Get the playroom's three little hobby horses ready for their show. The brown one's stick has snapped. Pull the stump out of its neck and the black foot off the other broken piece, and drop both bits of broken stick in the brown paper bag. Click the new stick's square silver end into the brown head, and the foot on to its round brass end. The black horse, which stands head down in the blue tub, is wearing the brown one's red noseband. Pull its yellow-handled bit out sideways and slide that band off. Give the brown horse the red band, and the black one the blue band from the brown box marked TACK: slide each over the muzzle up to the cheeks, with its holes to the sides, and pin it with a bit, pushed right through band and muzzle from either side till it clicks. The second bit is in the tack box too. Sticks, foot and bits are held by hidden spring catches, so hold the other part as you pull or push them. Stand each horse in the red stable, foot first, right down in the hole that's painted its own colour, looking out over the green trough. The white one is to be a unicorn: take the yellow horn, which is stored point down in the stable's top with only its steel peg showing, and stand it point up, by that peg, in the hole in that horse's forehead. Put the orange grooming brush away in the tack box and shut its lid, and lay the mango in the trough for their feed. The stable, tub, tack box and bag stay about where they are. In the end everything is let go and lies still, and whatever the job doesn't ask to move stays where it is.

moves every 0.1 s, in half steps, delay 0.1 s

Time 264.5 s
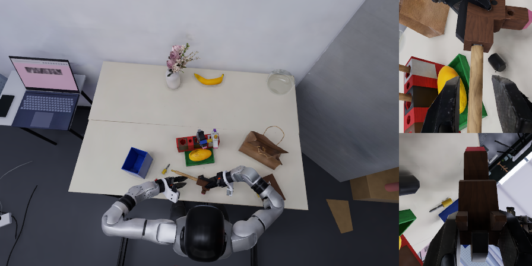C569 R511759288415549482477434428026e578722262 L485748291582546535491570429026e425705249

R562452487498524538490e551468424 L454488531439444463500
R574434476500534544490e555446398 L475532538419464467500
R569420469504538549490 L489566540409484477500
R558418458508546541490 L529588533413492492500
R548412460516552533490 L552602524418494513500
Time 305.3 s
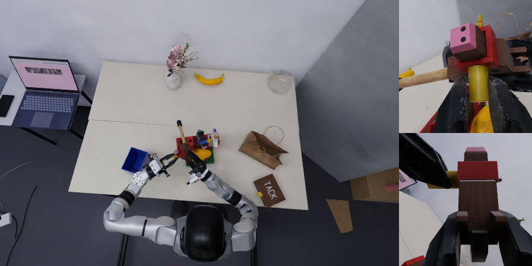C569 R487725317432466564565431532026e556749261 L479724314583496556556514418014e426707253

L502492499
L502492499
L502492499
L502494499
L502494499
L502494499
L502496499
L502496499
hold
L499500498502500499514
L495504496502500499514
L493506497502500499511
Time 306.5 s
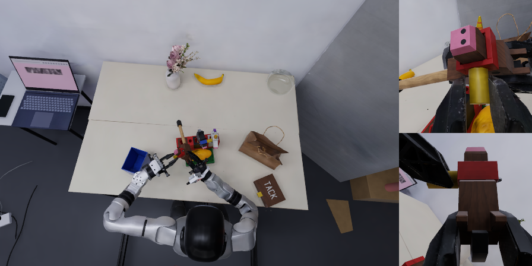C569 R487725316432465564565431532026e556749261 L479723315582495556556514419025e426706252

R501504502 L493510497
R502504503 L488506494
R502504503 L482502489
R502504503 L466498480501504512500
R505502504 L451496476502508520500
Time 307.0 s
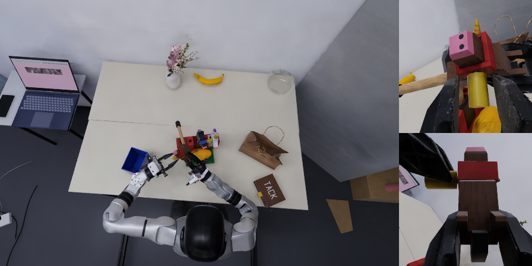C569 R486726316430467563563430534026e557749261 L478721311585494552553518417026e426705252

R508496501503502498490 L437518484511516546500
R509494499505498494490 L428540496517522564500
R512492489509486481490 L417548508527520572500
R511490482512478472490 L405548515533516570500
R517486473513466461490 L403524519537492537500
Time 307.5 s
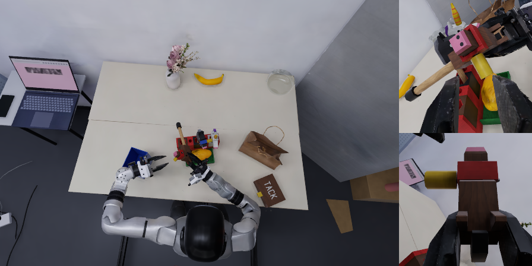C569 R488728315422475558551422535026e561745262 L465724309591520537522552417026e426703251

R519486464513460453490 L406498521538472505500
R523488464514456448490 L457482516538468485500
R521486460514456448490 L506478518538472477500
R523488464515456449490 L566506506531504509500
R526492468514460451490 L598534498527526540500
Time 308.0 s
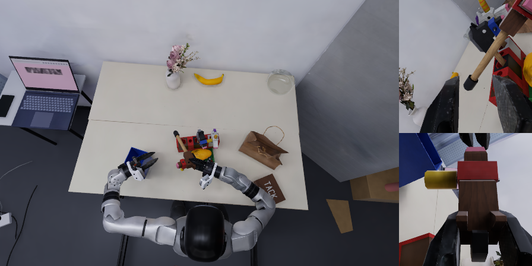C569 R492728307404509528502406535026e571732266 L461720312586503551533574441026e426707253

R524490475511466460490 L596550499520536558500
R519490481506474468490 L578558502514532559500
R513492491504484482490 L546548506506520545500
R512490499503492490490 L523538508501510532500
R508488504 L503526508496500515500
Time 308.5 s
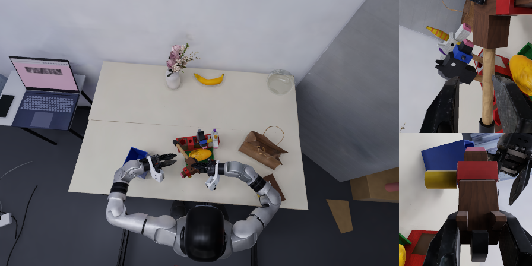C569 R495728301406532509472408527026e573723270 L479726311591528530490587451026e427709258

R505486506 L496516508496496505500
R503484508 L491510509494492502500
R504484509501504504490 L491508509494492499500
R504484509501504504490 L490510510494492499500
R503486508 L491508511494492499500
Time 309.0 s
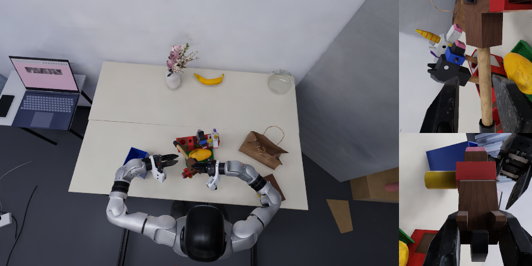C569 R495728301406532508471408527026e573722270 L479727311591530529487586451026e427709258

R502488506 L493506507496494501500
R502492506 L495504506
R502496503 L497504502
hold
hold
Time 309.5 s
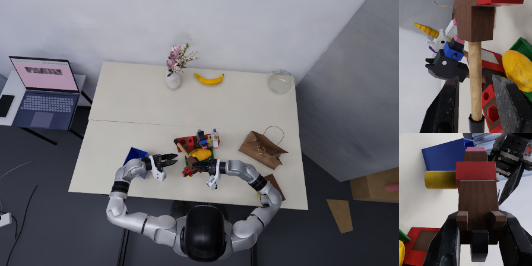C569 R495726303406531510473408527026e573722270 L479728311590530530488585449026e427710258

hold
hold
L515506507500500493513
L531512512498500487513
L549520516498502487507
L557522518499502491500
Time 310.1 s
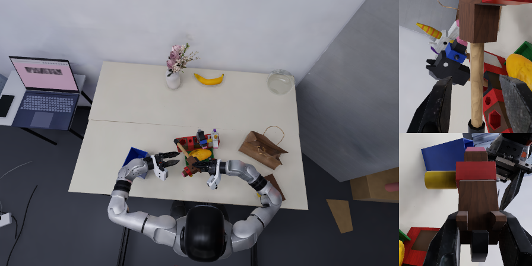C569 R496726302405531510473408527026e573721270 L482730314592525531495585448039e428712260

L552516514
L543510511
L529506506
L523504501
L513500498
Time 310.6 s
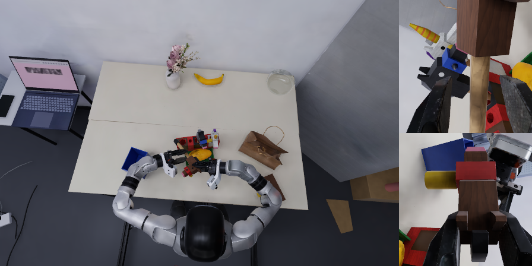C569 R496726302405531510473408527026e573721270 L490733317592524531496585447039e430716264

L510498497
L509496496
L509496496
L508496497
L506496495
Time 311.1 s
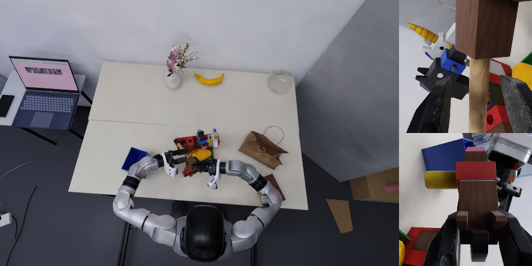C569 R496726302405531510473408527026e573722270 L491733317592524531496585448039e430716264

L505498496
L505498496
hold
hold
hold
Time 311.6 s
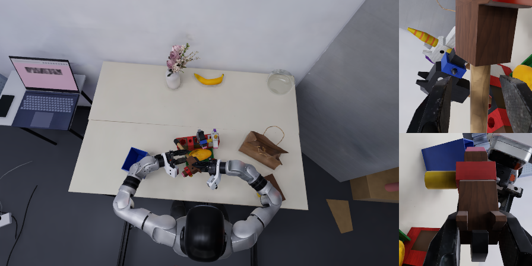C569 R496726302405531510473408527026e573722270 L491733316592524530495585448039e430716264

L500500500500500500461
L500500500500500500461
L500500500500500500475
L500500500500498500486
L500500500500498500486
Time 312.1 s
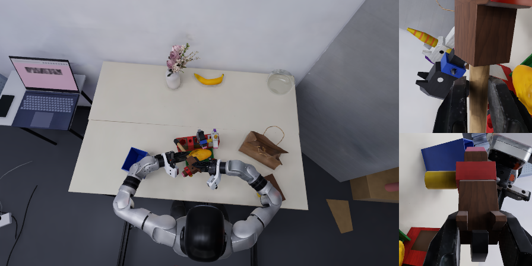C569 R496726302405531510473408527026e573721270 L491733316592524530495585448015e430716264

L500500500500500500486
hold
hold
hold
hold
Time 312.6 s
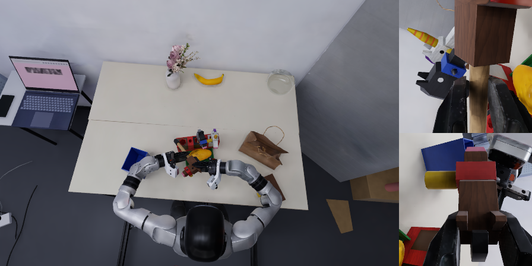C569 R496726302405531510473408527026e573721270 L491733316592524530495585448015e430716264

R497500500500500500522
R497500500500500500522
R498502501500500500518
R502502503
R501502502
hold
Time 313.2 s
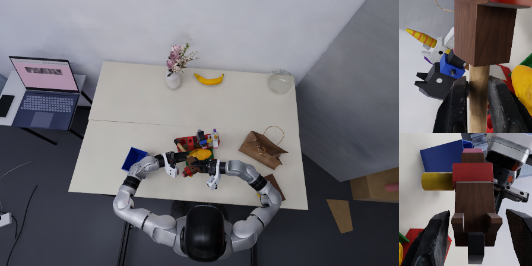C569 R495726302405530510473407527046e573722270 L491733316592524530495585448015e430716264

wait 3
R507502507
R515500511
R542504527494504505500
R561504537487506512500 L500498500
R577510538472518530500 L507488510499494491490
R582514534460530544500 L513478518497490482490
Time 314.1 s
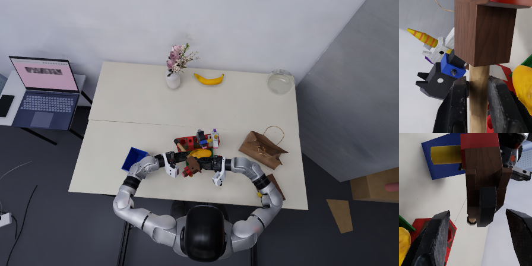C569 R504729308404526512480409535046e575723266 L492732316592523531496585448015e430717265

R560518521451544555500 L523456535495480462490
R534516513449552559500 L530440545491474447490
R497538512448558555500 L524430557487464435490
R472554520449560549500 L516430563482458431490
R460576529455556537500 L499442563478454432490
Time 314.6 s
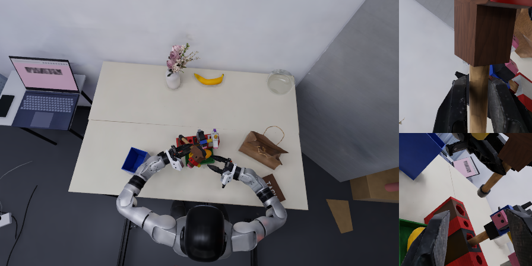C569 R511737312412498547536433565046e578733255 L496721327586490551540574446015e432721267

R459590532460550527500e447580484 L487452561473454433490
R472572526473534514500e453560490 L471470556470452438490
R485550516485520506500 L465484550466452440490
R497524510494510499500 L455506540462452444490
R494514499 L454520531460454448490
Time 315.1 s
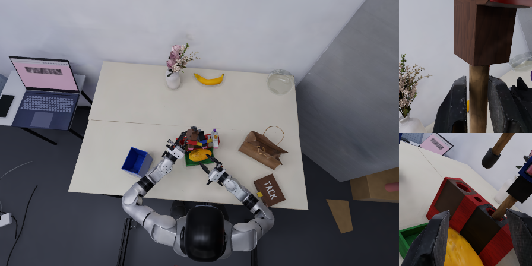C569 R506750318427498568560451563046e571744253 L490716340549474583586529459015e435727268

R494508492 L458526521463462460490
R494504492 L468524511469470468490
R493504490 L481514504481480481490e508518497
R493502490 L492506499490490490490e506516498
R493502493 L500494497
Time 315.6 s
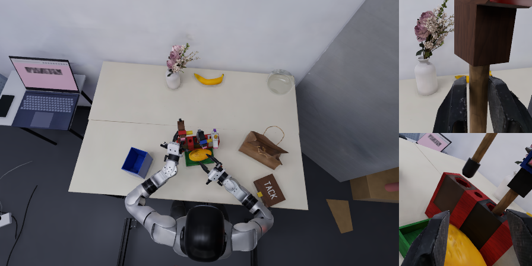C569 R506751317427499568560452564046e571744253 L482724343522488597598499478015e436731268

R495500496 L504488495
L508488494
L510488493506502501490
L511488495506502501490
L511488495506504501490
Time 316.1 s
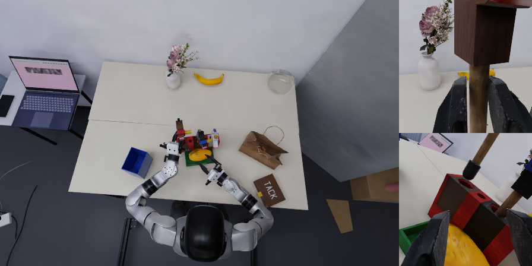C569 R505751317426499568560452564046e570744253 L481724343520489597598498480015e437732268

L509488496507504503490
L505490496
L502492499
L502494499
hold
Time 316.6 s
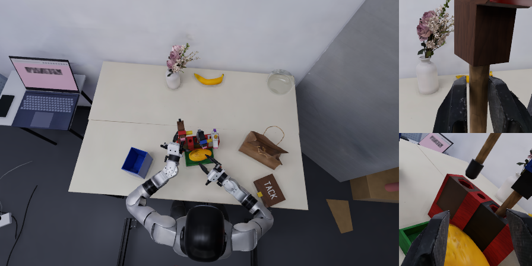C569 R505751317426499568560452564046e570744253 L482722343522487597598500478015e437732268

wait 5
L495498504500500497490
L491496504504500495490
L491508504
L491524504
L497534502
L500534503
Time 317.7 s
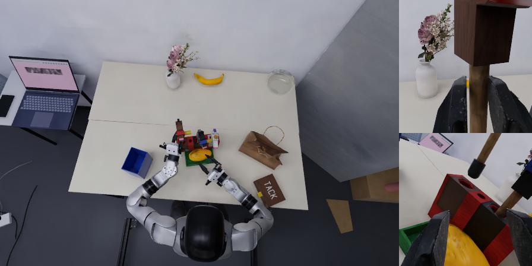C569 R505751317426499568560452564046e570744253 L481723343521483596597498478015e437734267

L501534502
L500536503
L498540501
L500544500
L502556499
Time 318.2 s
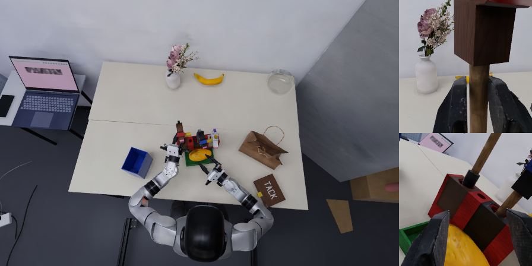C569 R505751317426499568560452564046e570744253 L481727343521481596598497478015e439737266

L506576498496500505490
L506588495500500507490
L506574491507500507490
L506570491507500507490
L506564491506500505490
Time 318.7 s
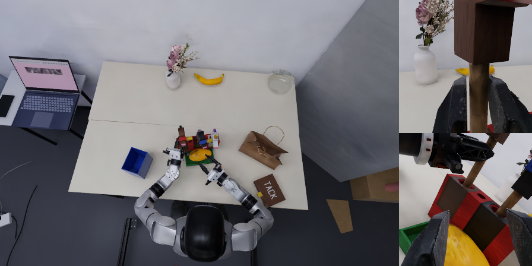C569 R505751317426499568560452564046e570744253 L482742343521479596598500479015e444744264

L506550491
L504540492501502504490
L505526494
L506520495
L505516496
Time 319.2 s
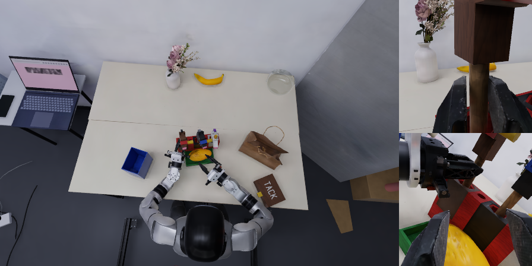C569 R505751317426499568560452564046e570744253 L482747342521476595598503479015e447747263

L505516496
L504514495
L504514495
L505512496
L503506498
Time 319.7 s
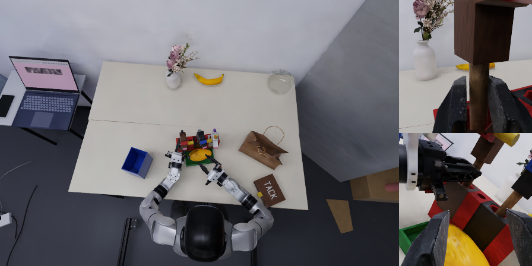C569 R505751317426499568560452564046e570744253 L483749342522477595598503478015e447747263

L502504499
hold
hold
L502502499500500500530
L502502499500500500530
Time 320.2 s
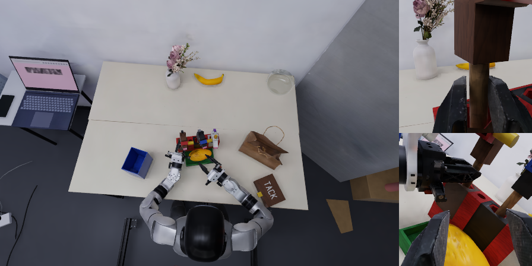C569 R505751317426499568560452564046e570744253 L483749342522477595598503478020e448747263

L500502500500500500523
L498502501500500500505
hold
hold
hold
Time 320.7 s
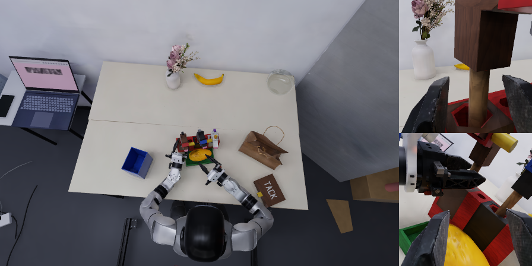C569 R505751317426499568560452564046e571744252 L483749342522477595597503478043e447747263

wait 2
R502498496 L496496491
R503496493498502501500 L494494482
R509490486493506507500 L487486455501502504500
R516484481489508513500 L482480434503504510500
R531476478484512519500 L459478426505510524500
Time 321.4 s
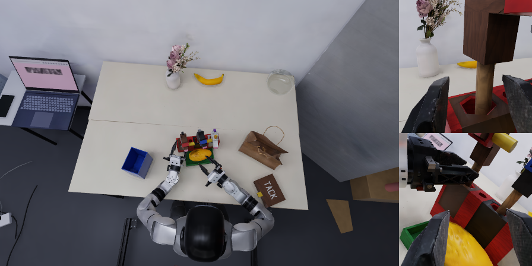C569 R506750314428499569562455564046e572744249 L479749335522479595598506479043e442745258

R538470477480516524500 L443478432506512532500
R549468479475518530500 L424464444507498513500
R556462482473516534500 L423444452507482485500
R555462487472514533500 L458434456502476462500
R551462492475512530500 L491430457497476455500
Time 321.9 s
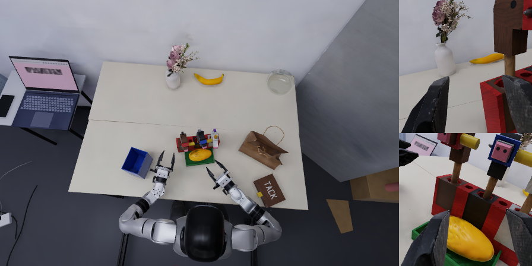C569 R517745310437500578577481561046e578740241 L464742322518478596598510484043e430736248

R536468496479508525500 L538450457496496474500
R530474498482506520500 L564472459496512498500e498498487
R518480497489502513500 L558492470498518514500e499498491
R512488496493502507500 L545498480500518517500
R506492498 L522500489501510512500
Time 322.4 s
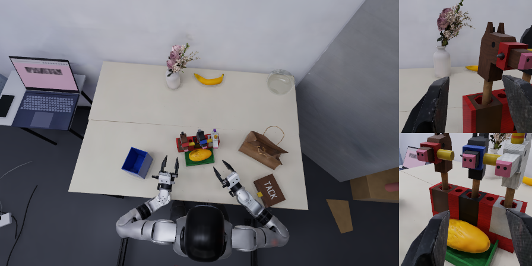C569 R523740309441501580580498559046e582735238 L473735316519479596598502481043e429734245

R503496500 L510502493499506506500
L505502496
L505502496
L502502496
L502502496
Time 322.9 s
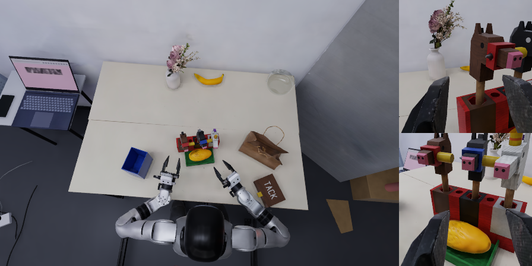C569 R523740308441501581581499559046e582735237 L474735315522479595598504479043e429733245

hold
hold
hold
hold
hold
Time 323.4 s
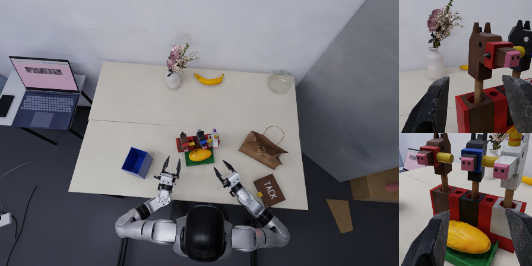C569 R523740309441501581581499559046e582735237 L474735315522480595598504478043e429733245

hold
hold
hold
hold
hold
